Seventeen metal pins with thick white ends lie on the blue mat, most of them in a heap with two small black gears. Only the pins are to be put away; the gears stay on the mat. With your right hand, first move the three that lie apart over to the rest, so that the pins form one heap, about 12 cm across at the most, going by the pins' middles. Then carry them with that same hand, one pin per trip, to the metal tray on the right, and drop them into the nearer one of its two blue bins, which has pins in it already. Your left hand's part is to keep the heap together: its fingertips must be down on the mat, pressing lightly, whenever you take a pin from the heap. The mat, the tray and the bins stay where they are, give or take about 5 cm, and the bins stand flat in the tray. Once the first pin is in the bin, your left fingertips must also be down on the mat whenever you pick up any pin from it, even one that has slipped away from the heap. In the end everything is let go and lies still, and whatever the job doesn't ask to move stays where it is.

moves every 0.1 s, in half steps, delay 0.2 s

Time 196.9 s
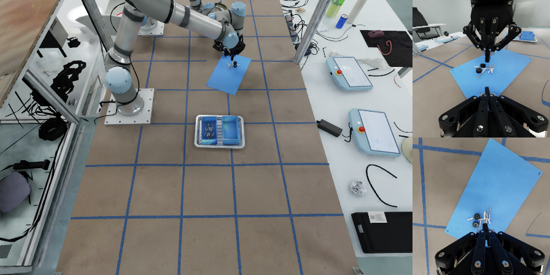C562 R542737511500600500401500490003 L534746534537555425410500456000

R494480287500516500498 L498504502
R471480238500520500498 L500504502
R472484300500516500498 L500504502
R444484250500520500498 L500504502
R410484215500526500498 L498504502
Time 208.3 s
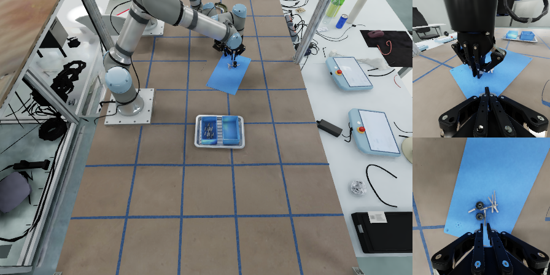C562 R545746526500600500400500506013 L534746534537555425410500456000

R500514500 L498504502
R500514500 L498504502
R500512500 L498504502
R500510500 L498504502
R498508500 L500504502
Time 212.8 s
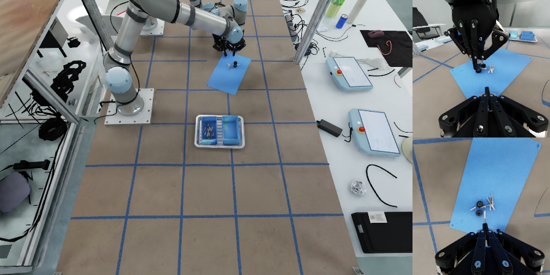C562 R545737526500600500400500506002 L534746534537555425410500456000

L498504502
L498504502
L498504502
L500504502
R503500482 L500504502
R515498440 L500504502
R528492369500504500498 L498504502
R539486288500506500498 L498504502
R538480206500510502498 L498504502
R527482251500508502498 L498504502
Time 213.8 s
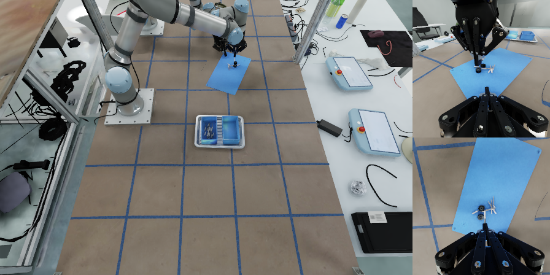C562 R546737520500600500400500506002 L534746534537555425410500456000

R512480203500510502498 L498504502
R502486279500508500498 L500504502
R480484224500510500498 L500504502
R478490289500508500498 L500504502
R450488231500510500498 L498504502
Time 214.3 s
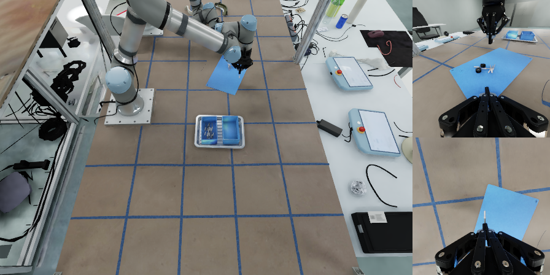C562 R550734477499600500401499511002 L534746534537555425410500456000

R455492292500508500498 L498504502
R421490242500510500498 L498504502
R435494303500508500498 L498504502
R399494262500510500498 L500504502
R366496244500512500498 L500504502
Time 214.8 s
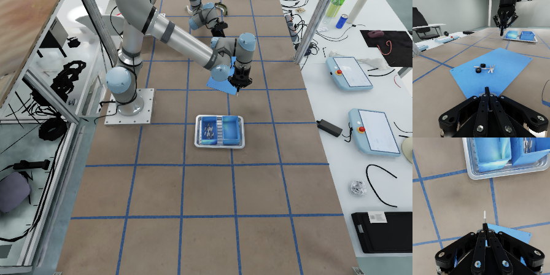C562 R543732441499600500401499516002 L534746534537555425410500456000

R384498292500510500498 L500504502
R360500287500510500498 L498504502
R349502303500510500498 L498504502
R340504318500510500498 L498504502
R350506344500510498498 L498504502
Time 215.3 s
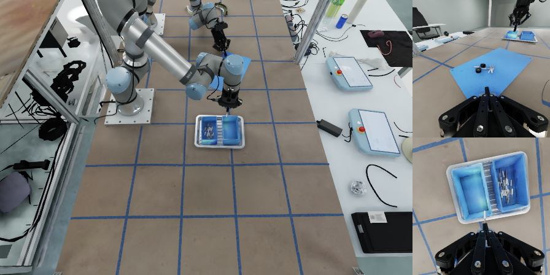C562 R526731408499600500402499521002 L534746534537555425410500456000

R379506386500508498498 L500504502
R418504428 L500504502
R451504458 L500504502
R473502479 L498504502
R488502490 L498504502
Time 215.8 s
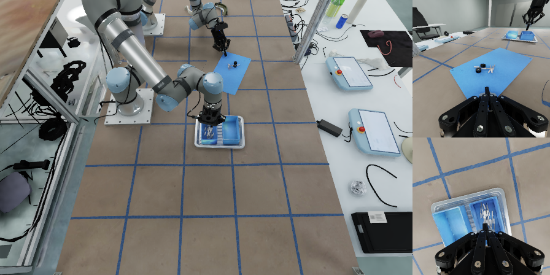C562 R507732389500600500403500525002 L534746534537555425410500456000

R493502495 L498504502
R496502497 L498504502
L500504502
L500504502
L500504502
L498504502
L498504502
L498504502
L498504502
L500504502
R500510502 L500504502
R500522500 L500504502
R500530500 L498504502
R500536502 L498504502
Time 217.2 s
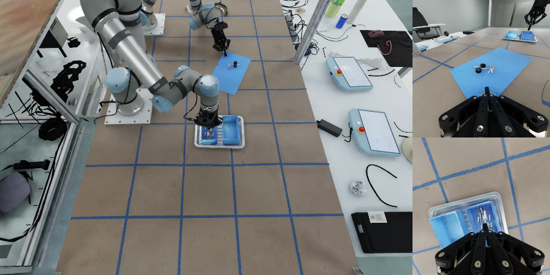C562 R506732387500600500403500525002 L534746534537555425410500456000

R500538502 L498504502
R500534502 L498504502
R500528502502500502516 L498504502
R500522502502500502516 L500504502
R500504502502500502516 L500504502
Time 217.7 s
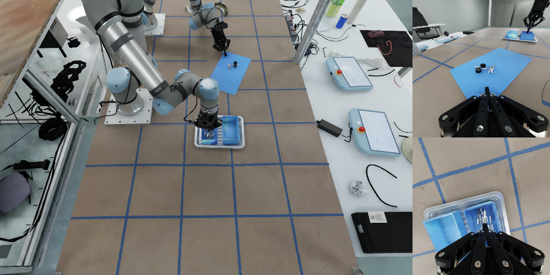C562 R506737387500600500403500525002 L534746534537555425410500456000

R502486500500500500516 L500504502
R502470500 L498504502
R502458500 L498504502
R502454500 L498504502
R502464500 L498504502
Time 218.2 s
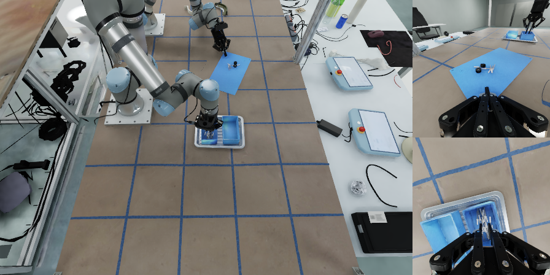C562 R505737387500600500403500525018 L534746534537555425410500456000

R502476500 L500504502
R502486500 L500504502
R502492500 L500504502
R502494500 L498504502
L498504502
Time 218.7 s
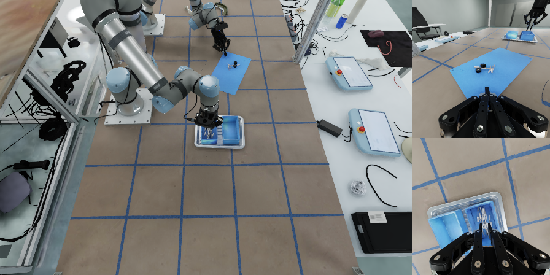C562 R506733387500600500403500525018 L534746534537555425410500456000

L498504502
L498504502
L498504502
L500504502
L500504502
L500504502
L498504502
R506502503500496500500 L498504502
R523500517500484500500 L498504502
R550500536500466500500 L498504502
R584500562500444502500 L500504502
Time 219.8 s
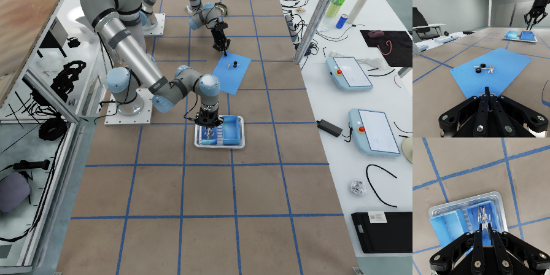C562 R506732388500600500403500525018 L534746534537555425410500456000

R617500595500420502500 L500504502
R644500632500400502500 L500504502
R666504671500380502500 L498504502
R678508714500366502500 L498504502
R638508676500392502500 L498504502
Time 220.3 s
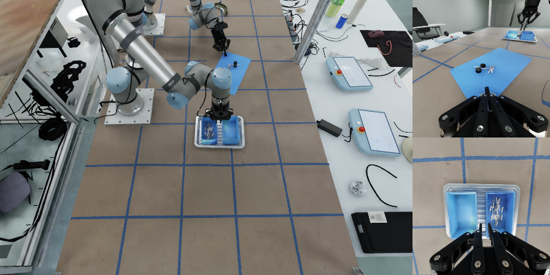C562 R522731400500600500401500488018 L534746534537555425410500456000

R637512708500384500500 L498504502
R630518742500376500500 L498504502
R600516697500402500500 L500504502
R599522738500388502500 L500504502
R587526770500380502500 L500504502
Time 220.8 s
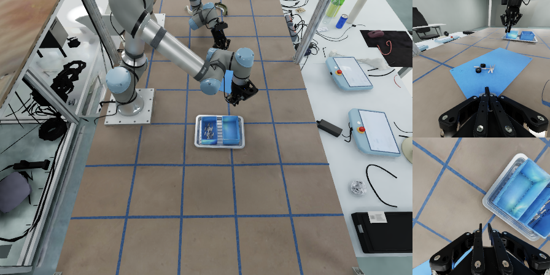C562 R545732432500600500427500431018 L534746534537555425410500456000

R565522721500404502500 L498504502
R555528754500394502500 L498504502
R540530772500390500500 L498504502
R525526718500414500500 L498504502
R514530734500408500500 L500504502
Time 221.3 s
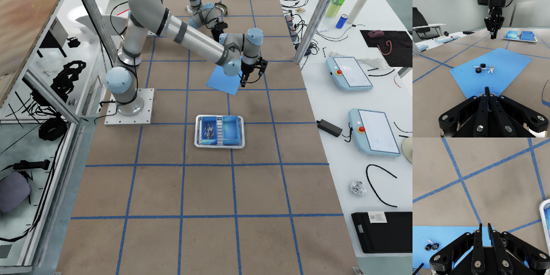C562 R556735468500600500474500403018 L534746534537555425410500456000

R500530732500410500500 L500504502
R490532730500412502500 L500504502
R484530709500422502500 L498504502
R483524662500440502500 L498504502
R484518607500460500500 L498504502
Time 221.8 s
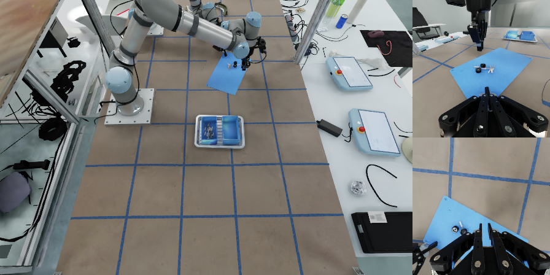C562 R557739500500600500517500401018 L534746534537555425410500456000

R489512561500476500500 L498504502
R494508531500488500500 L500504502
R497506514 L500504502
R499506506 L500504502
R500506502 L498504502
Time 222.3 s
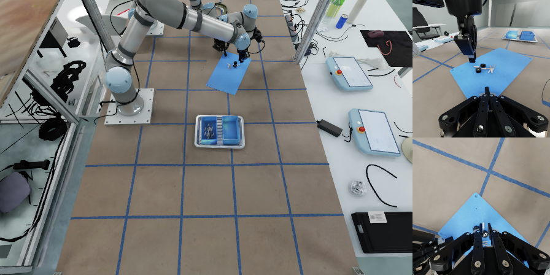C562 R555741516500600500537500407018 L534746534537555425410500456000

R500506500 L498504502
R500506500 L498504502
R500504498 L498504502
R500504498 L498504502
L500504502
L500504502
L500504502
L498504502
R500510498500500500493 L498504502
R500518500500500500493 L498504502
R500530500500500500493 L498504502
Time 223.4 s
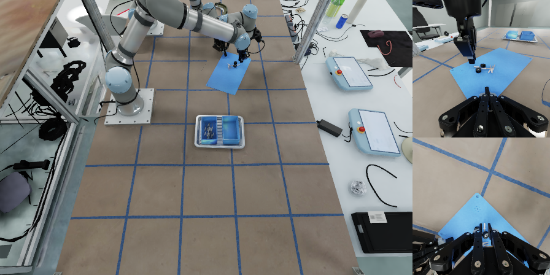C562 R555741517500600500538500407018 L534746534537555425410500456000

R500538500 L498504502
R500538500 L500504502
R498532500 L500504502
R498526500 L500504502
R498518498 L498504502
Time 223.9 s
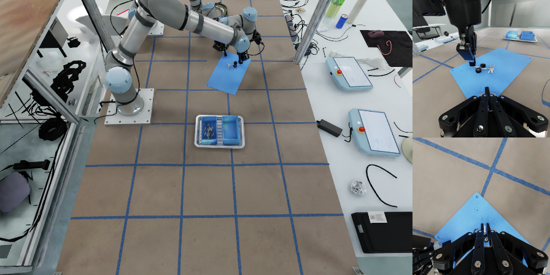C562 R556746517500600500538500407011 L534746534537555425410500456000

R498512498 L498504502
R500506500 L498504502
R500504500 L498504502
R500502500500500500489 L498504502
R500502500500500500489 L498504502
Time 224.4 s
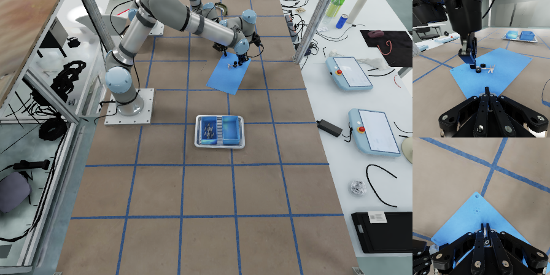C562 R555748517500600500538500407011 L534746534537555425410500456000

R500500500500500500489 L500504502
L500504502
L500504502
L498504502
L498504502
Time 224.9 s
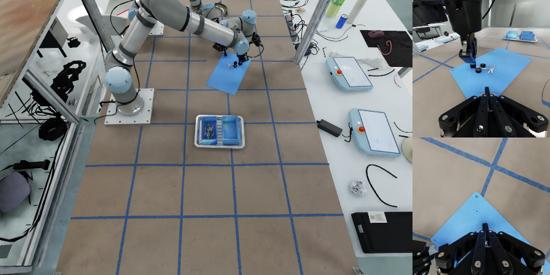C562 R555748517500600500538500407004 L534746534537555425410500456000

L498504502
L498504502
L498504502
L500504502
L500504502
L500504502
R500490500 L498504502
R500482500 L498504502
R500470500 L498504502
R502458500 L498504502
R504450501 L498504502
R502448500 L500504502
R502458500 L500504502
R502456500 L500504502
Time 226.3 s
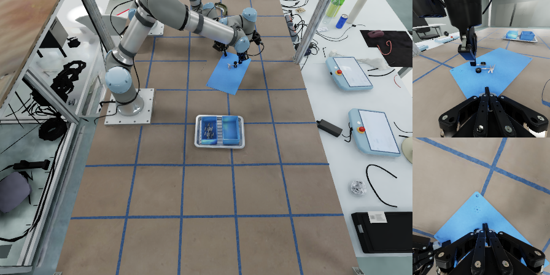C562 R555744517500600500538500407004 L534746534537555425410500456000

R502454500 L498504502
R502450500 L498504502
R504448501 L498504502
R504458501 L498504502
R504468501 L498504502
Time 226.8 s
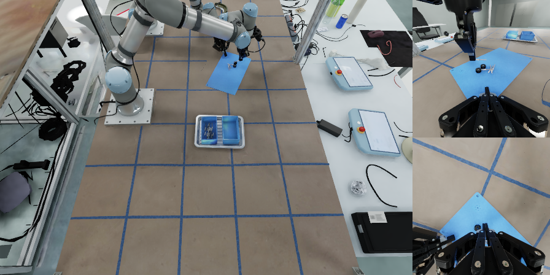C562 R555739517500600500538500407004 L534746534537555425410500456000

R502480500 L500504502
R502486500 L500504502
R502490500 L500504502
R502492500 L498504502
R502494500 L498504502
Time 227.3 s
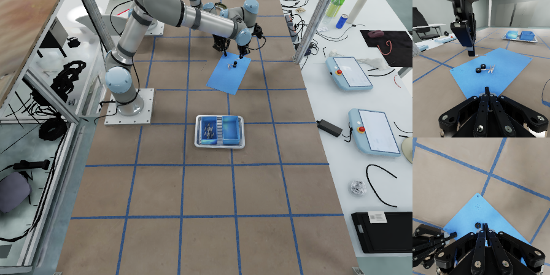C562 R555735517500600500538500407004 L534746534537555425410500456000

R502494500 L498504502
R502494500 L498504502
R502496500 L498504502
R502496500 L500504502
L500504502
L500504502
L498504502
L498504502
L498504502
L498504502
R503500484500504500497 L498504502
R509496439500516500497 L500504502
R518494371500536502497 L500504502
R518490292500558502497 L500504502
R510486213500582502497 L498504502
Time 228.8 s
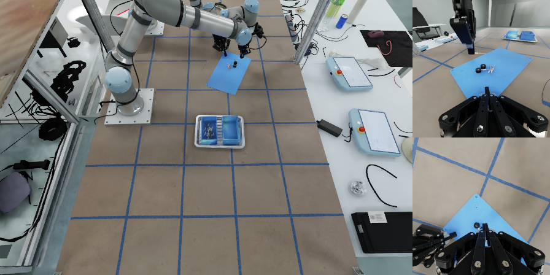C562 R556733514501600500536500407004 L534746534537555425410500456000

R502490256500570502497 L498504502
R482488212500584500497 L498504502
R478494287500564500497 L498504502
R453492233500580500497 L498504502
R458496297500562500497 L500504502
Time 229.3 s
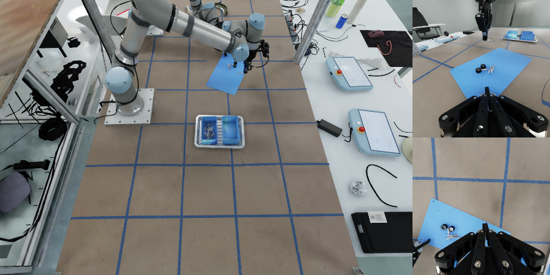C562 R558731478500600500501500400004 L534746534537555425410500456000

R425496242500582500497 L500504502
R437498303500564500497 L498504502
R400498256500584500497 L498504502
R418500316502566500497 L498504502
R380502279502584500497 L498504502
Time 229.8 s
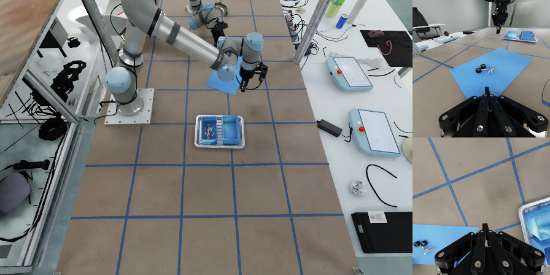C562 R551730443500600499464500407004 L534746534537555425410500456000

R346504262502598500497 L498504502
R368506309500580502497 L500504502
R344508307500588502497 L500504502
R333510323500588500497 L498504502
R326514338500588500497 L498504502
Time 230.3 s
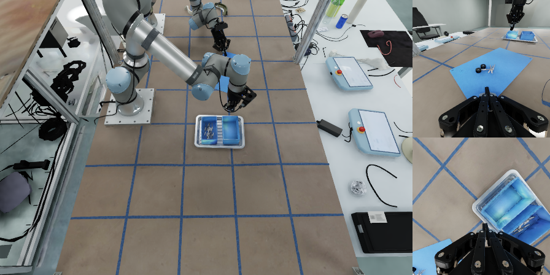C562 R532730407500600500425500433004 L534746534537555425410500456000

R338514362500580500497 L498504502
R372512401502564500497 L498504502
R414510439502542500497 L498504502
R449508468502526500497 L500504502
R472506485500512500497 L500504502
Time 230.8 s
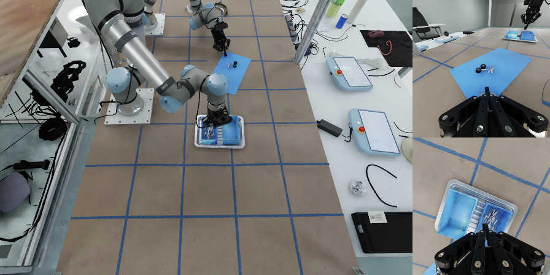C562 R509731386500600500405500468004 L534746534537555425410500456000

R487504496500506500497 L498504502
R492504499 L498504502
R496502501 L498504502
R496502501 L498504502
R498502502 L498504502
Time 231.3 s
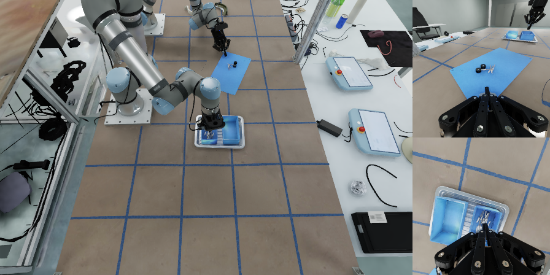C562 R506732384500600500404500473004 L534746534537555425410500456000

R498502502 L500504502
R498504502 L500504502
R498504502 L500504502
R498504502 L498504502
R498504502 L498504502
R498504502 L498504502
R498502502 L498504502
R498514502 L500504502
R498524502 L500504502
R498532500 L498504502
R500536500 L498504502
R500536500 L498504502
R500532500 L498504502
R500526500500500500515 L498504502
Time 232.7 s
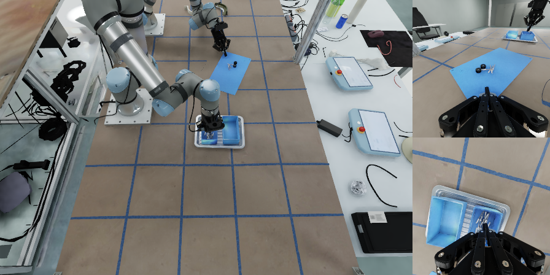C562 R506735384500600500404500473004 L534746534537555425410500456000

R500522500500500500515 L500504502
R500504502500500500515 L500504502
R500486502500500500515 L500504502
R500470502 L498504502
R500458502 L498504502
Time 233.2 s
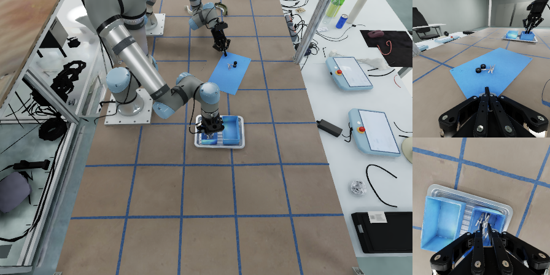C562 R506738384500600500404500474018 L534746534537555425410500456000

R502454498 L498504502
R502464498 L498504502
R502474498 L498504502
R500484500 L500504502
R500490500 L500504502
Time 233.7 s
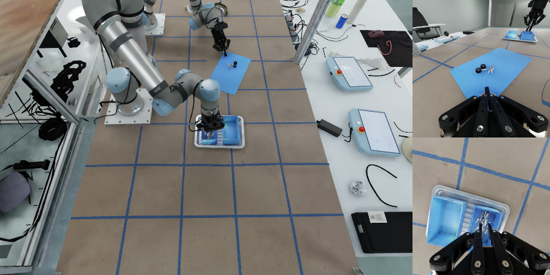C562 R506733384500600500404500474018 L534746534537555425410500456000

R500494500 L500504502
R502496498 L498504502
R502496498 L498504502
L498504502
L498504502
L498504502
L500504502
L498504502
L498504502
R507500507500498500500 L498504502
R529500528500488500500 L498504502
